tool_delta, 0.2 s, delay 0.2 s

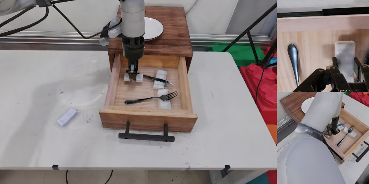R -11 547 539, 0 100 0, 6 0 100, 32. Camera 622, 1 77 64, 100 -1 0

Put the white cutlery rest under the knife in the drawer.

R502500517500500500468
